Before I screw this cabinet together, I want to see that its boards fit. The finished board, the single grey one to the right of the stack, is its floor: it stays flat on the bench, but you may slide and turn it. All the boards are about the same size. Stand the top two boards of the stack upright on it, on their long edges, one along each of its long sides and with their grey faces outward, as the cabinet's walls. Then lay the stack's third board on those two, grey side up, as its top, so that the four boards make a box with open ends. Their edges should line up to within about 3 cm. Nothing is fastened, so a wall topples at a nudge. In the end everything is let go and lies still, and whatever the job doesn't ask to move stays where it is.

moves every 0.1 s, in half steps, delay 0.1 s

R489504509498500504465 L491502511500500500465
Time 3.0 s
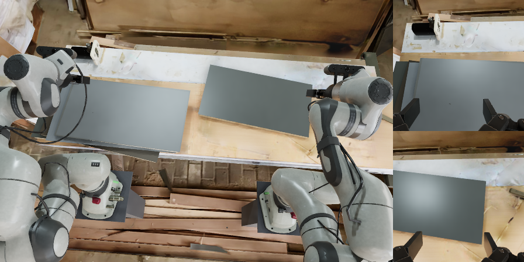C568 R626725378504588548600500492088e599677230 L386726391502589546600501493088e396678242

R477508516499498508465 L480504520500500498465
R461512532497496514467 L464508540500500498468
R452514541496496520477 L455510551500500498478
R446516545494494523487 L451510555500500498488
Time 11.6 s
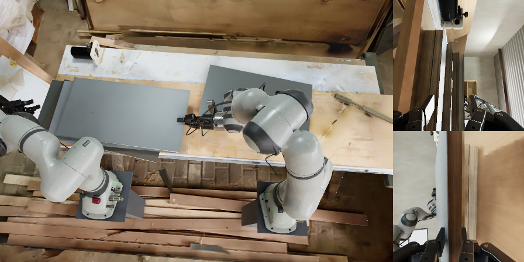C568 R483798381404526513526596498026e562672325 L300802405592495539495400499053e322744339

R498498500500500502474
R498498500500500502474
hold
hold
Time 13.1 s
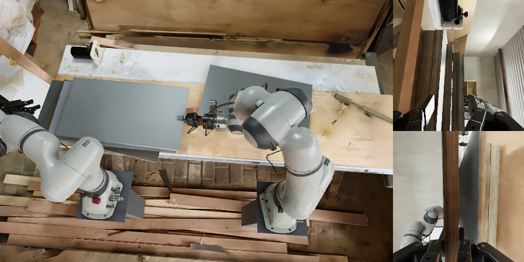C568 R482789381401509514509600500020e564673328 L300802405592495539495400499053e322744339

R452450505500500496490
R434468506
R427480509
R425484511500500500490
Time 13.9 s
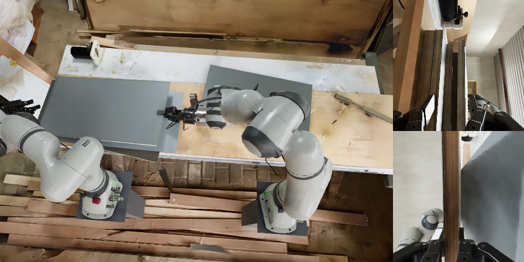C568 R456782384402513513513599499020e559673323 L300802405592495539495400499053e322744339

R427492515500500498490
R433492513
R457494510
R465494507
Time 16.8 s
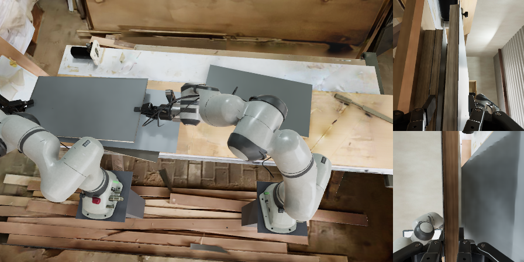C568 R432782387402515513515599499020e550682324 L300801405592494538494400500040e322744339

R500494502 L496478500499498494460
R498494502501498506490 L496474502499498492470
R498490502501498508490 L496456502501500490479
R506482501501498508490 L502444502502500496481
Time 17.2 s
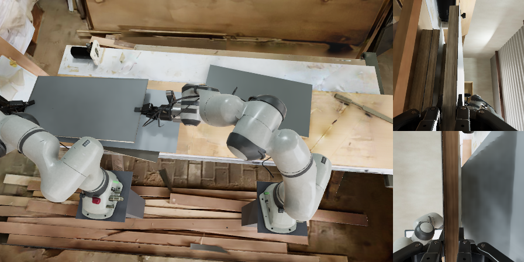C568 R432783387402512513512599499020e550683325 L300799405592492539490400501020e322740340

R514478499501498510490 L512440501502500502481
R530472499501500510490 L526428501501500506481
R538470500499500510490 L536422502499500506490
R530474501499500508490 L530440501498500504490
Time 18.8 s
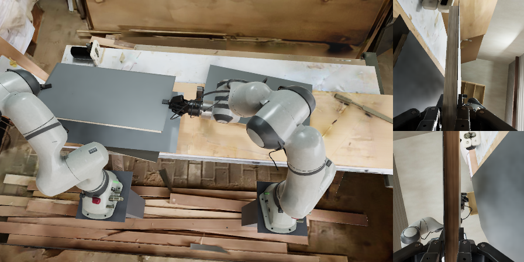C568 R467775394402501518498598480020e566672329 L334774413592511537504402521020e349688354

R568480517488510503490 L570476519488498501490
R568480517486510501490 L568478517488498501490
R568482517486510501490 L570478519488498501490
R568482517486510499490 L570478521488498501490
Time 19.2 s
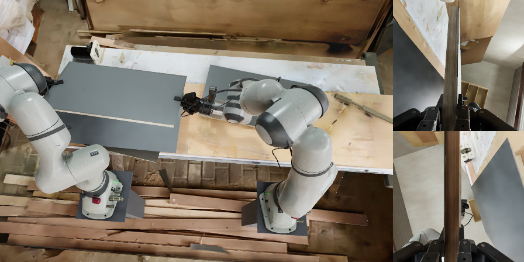C568 R481774398403503525495595470020e573668328 L348772417592517536506405531020e358679353

R568480517486512499490 L570478521488496501490
R568482517486514499490 L568478521488496501490
R568482517488514499490 L568476521490496501490
R568484519486514499490 L571476523488496501490
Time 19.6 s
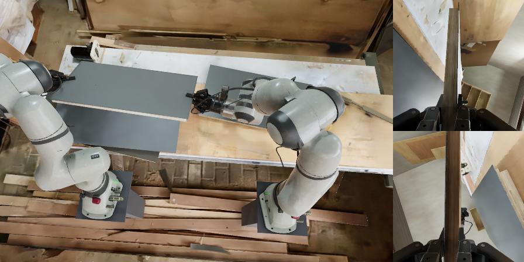C568 R495772402406508533494592460020e580663325 L361771422591523535508409540020e367671349

R568484519486514497490 L571480523488496501490
R568482517486512497490 L568478521488496501490
R568482517486512497490 L570478521488498501490
R568484517485514495490 L570478521488498501490
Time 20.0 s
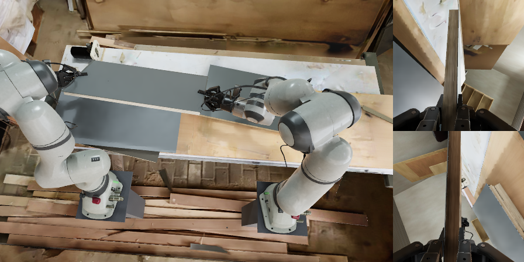C568 R509771406410514541492587451020e587659320 L375769426589529534509414549020e375665345

R568484519485514495490 L568478521490498501490
R568482517485514495490 L568480521490496501490
R568482517485512495490 L568478521488496501490
R568486517485514493490 L571480523488496503490
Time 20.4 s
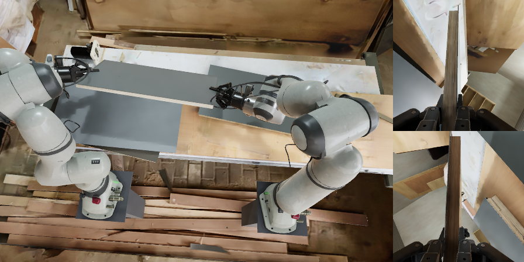C568 R523770410416523548490581443020e594656314 L389768430588534532511419557020e381662341

R568484517485512495490 L569478523488498503490
R568484517485512495490 L568480521488498501490
R566484518485510495490 L568480519488498501490
R568484519485512493490 L570480521488498501490
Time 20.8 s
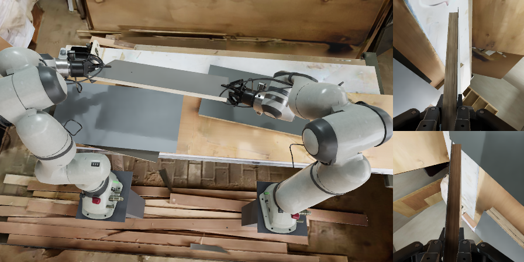C568 R537769413422533553488575435020e600654309 L403767435587540529513426566020e386659337

R568484519485510493490 L570478521488498503490
R566484520485510493490 L568478521490498501490
R566484520485508495490 L569480523490498501490
R566484518485508495490 L569480523488498501490
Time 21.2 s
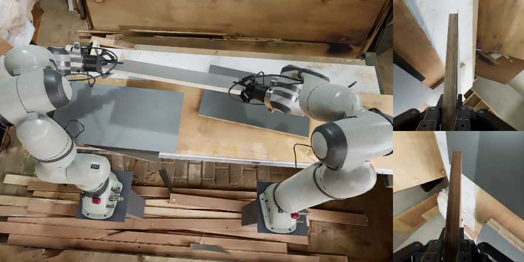C568 R553768417429544554486567427020e605652304 L418765440585546525514433573020e390658336

R568484517485508495490 L571480523488498503490
R568484519485506495490 L571478523488498503490
R566482520486506497490 L568480521488498501490
R566484520486506497490 L568480521488500501490
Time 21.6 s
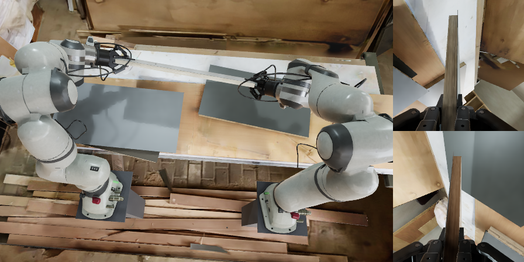C568 R567767420433553552485559421020e607652302 L432764444583551522515441579020e394658336

R568484517486504497490 L571482523486500501490
R568484517486502497490 L571480523486500501490
R566482520488502499490 L569480523488500501490
R566486520488502499490 L569482523488502501490
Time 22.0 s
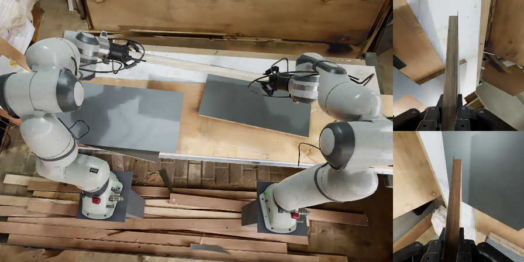C568 R581765424436559548483551415020e609652302 L447763448582554516516450585020e398660339

R566486520486502501490 L569484523486502501490
R566484520486500503490 L569482523486502501490
R566484520486500503490 L570480521488500501490
R566484520486500503490 L570480519488500501490
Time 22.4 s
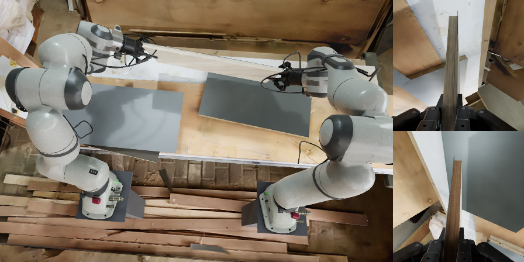C568 R595764427436563543482542411020e610653306 L460762453581557510518459589020e402663344

R564484520486500503490 L568482521486500501490
R566484520486500503490 L571480525486502501490
R566482520486500503490 L571482523486502501490
R566482520486500503490 L570482521486502499490
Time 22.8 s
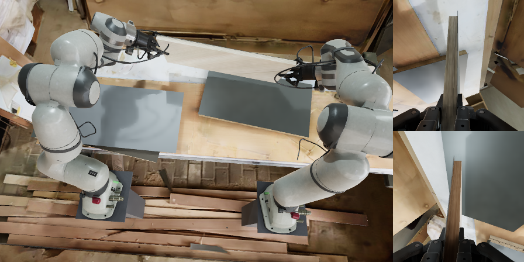C568 R607763430435566537481533408020e610655312 L472761456580559505519467593020e406666349

R566482520486500503490 L570480519488502501490
R566482520486500503490 L570480521486502501490
R566482518486500503490 L570478521486502501490
R566482518486500503490 L570480521486502499490
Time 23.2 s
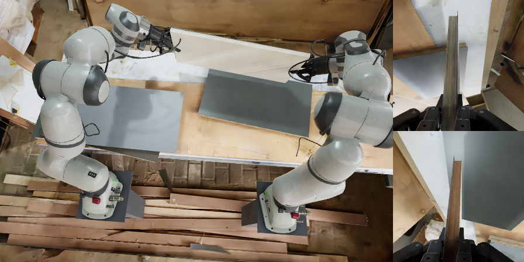C568 R622761434434569530480522405020e611659323 L488760461579561498520478596020e412673356

R566482520486500503490 L570482521486502499490
R566480520486500503490 L570480519486502501490
R568482517488500503490 L572480519488502501490
R568486515488500503490 L572484517488502501490
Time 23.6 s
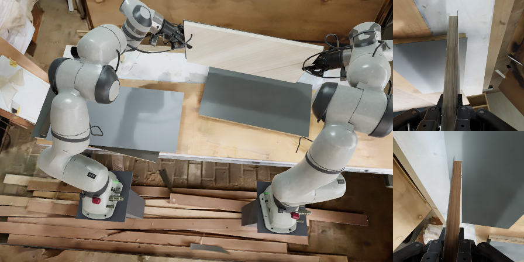C568 R636760437433570523479513403020e615665333 L502759465578562491520488597020e417682362

R568488515486500503490 L572488517488502501490
R566500514488500503490 L572498515488502501490
R563506512492500503490 L570506513492502499490
R557512509494500503490 L563510508494502499490
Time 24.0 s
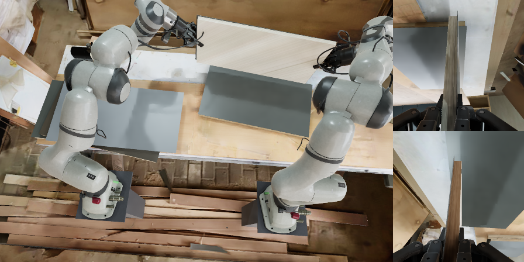C568 R649762439432571518479504402020e620673342 L516762468577562486521496598020e422692368

R537502506 L541500504
R524500504 L530494501
R520502500498500502490 L524498498
R524510500 L530506497498500498490
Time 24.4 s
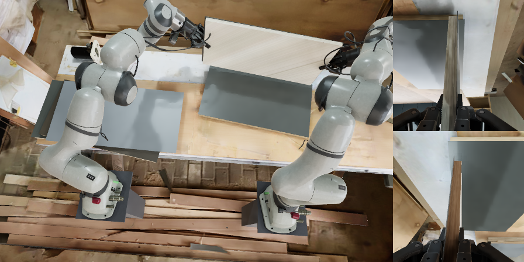C568 R656765440432571517479502402020e625678347 L522765469577562485521498598020e426700371

R524510500 L530506499
R516500502 L522496502
R510494501 L516490500
R510496501 L516492498
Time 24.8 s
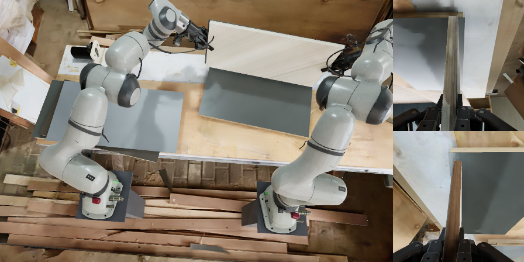C568 R660769440431571516479502402020e628681349 L526768469577562484521498598020e428703372

R512500499 L518496498
R512500501 L518496500
R510496501 L516492500
R506492501 L510488501
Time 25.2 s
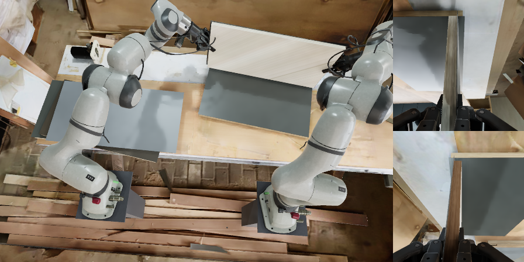C568 R662771440431571516479502402020e629683349 L528770469577562484521499598020e429705372

R502488500 L508484499
R500488500 L506484499
R500488500 L506484499
R500488500 L506484499
R500488500 L506484499
R500488500 L506484499
R500488500 L506484499
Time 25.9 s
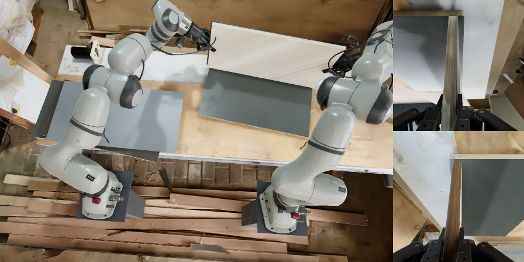C568 R662771440431571516479502402020e629683350 L528770469577562484521498598020e429706372

R500490498 L504488500
R498496498 L504494498
L502496498
L502498498
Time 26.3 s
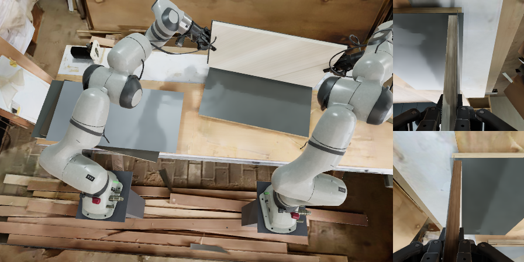C568 R662770440431571516479502402020e629683349 L529769469577561484521498598020e429706372

L502496498
L502496498
L504496498
L504496498
L504498498
L504498498
L504498498
L504498498
R498508500 L504506500
R498514502502500500490 L502514500
R498518502 L504518502502500500490
R498516504 L504516502
R498514502 L504514500
R498510502 L504510500
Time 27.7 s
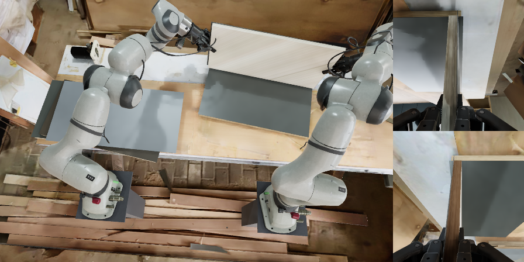C568 R662773440431571517479503402020e629683350 L529772469577562485521498598020e429706373

R498510502 L504510500
R500508504 L504508500
R498508502 L504508500
R498512502 L504510500
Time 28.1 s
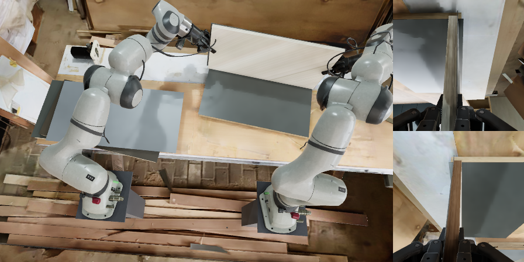C568 R662774440431570517479503402020e629684350 L529773469577562485521498598020e429707373

R498512502 L504510500
R500512502 L504510500
R500512502 L504510500
R500512502 L504510500
R500512502 L504510500
R500512502 L504510500
R500512502 L504510500
R500512502 L504510500
R500512502 L504510500
R500512502 L504510500
R500512502 L504510500
R500512502 L504510500
R500512502 L504510500
R500512502500500498514 L504510500502500500514
R500512502500500498509 L504510500502500500509
R500512502500500498509 L504510500502500500509
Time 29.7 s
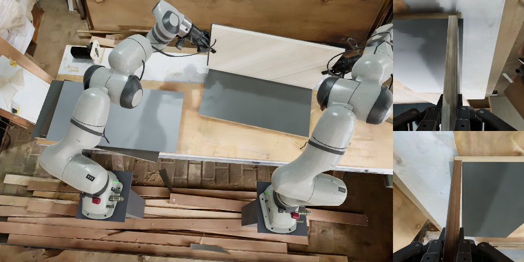C568 R661774440430570517479503402026e629684350 L530772469578560485521497598027e429707373

R506512499 L494518501
R514510497 L486518503
R508508495 L492512503
R504508498 L496508500
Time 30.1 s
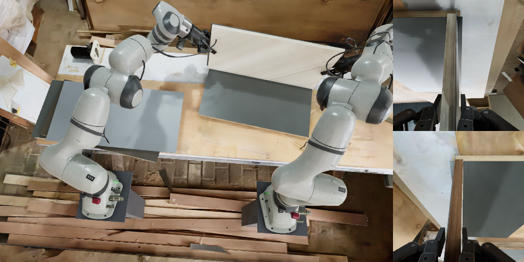C568 R662774440431570518478503402028e629684350 L530773469578561485521497598028e429707373

R504508498 L496510500
R504508498 L494512501
R506508497 L494512501
R506506499 L494512501
R504504500 L496512500
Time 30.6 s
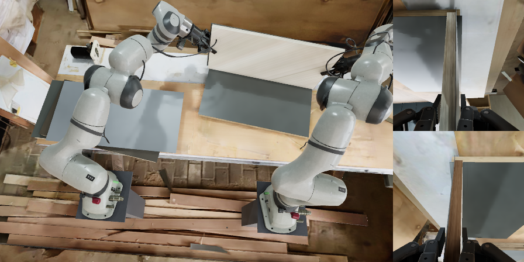C568 R662775440431571517479503402028e629684350 L530773469578561485521497598028e429707373

L496512500
L496508500
L496504500
L496506500
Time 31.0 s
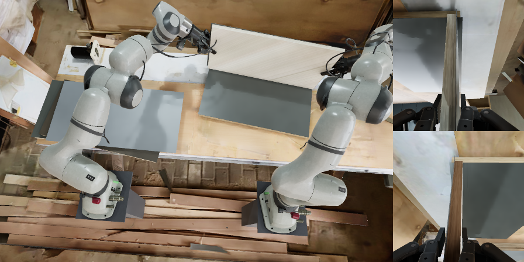C568 R662775440431571517479503402028e629684350 L530774469578561485521497598028e429707373

L496506500
L496506500
L496506500
L496506500
L498504500
hold
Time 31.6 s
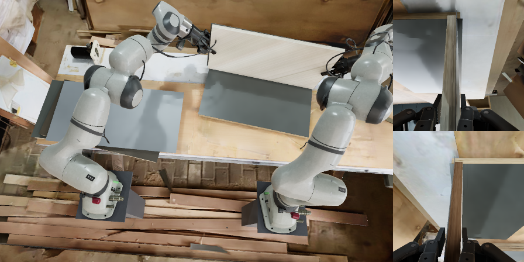C568 R662775440432571517479503402028e629684350 L529774469578561485521497598028e429707373

hold
hold
R514496497500504500525 L486500503500500500525
R527492493500508500525 L472500505500500500525
R551486489500512502522 L449496509500500500522
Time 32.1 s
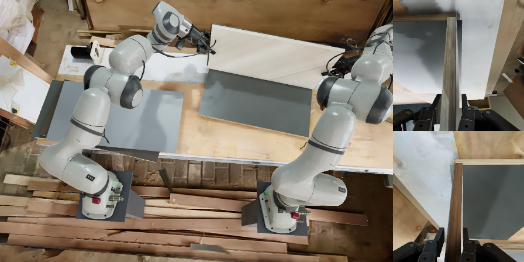C568 R664775440432571518477503403035e630684350 L528774470577562485521497598036e428706373

R561482486500516502513 L437492510500502500512
R549484469498514502500 L431492511498500498500
R530490453498512502500 L429494511
R515492450496510502500 L435496508
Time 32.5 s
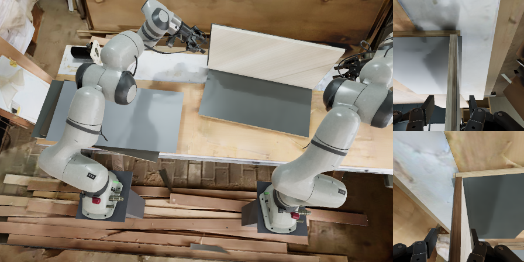C568 R676772434433570525466501406053e634682347 L513774473578561485521498598053e422702374

R502496441496506502500 L438492500498500498500
R487500433494502503500 L437496494494498497500
R477502428494502503500 L433498492493496495500
R479500430494504503500 L432498486491494493500
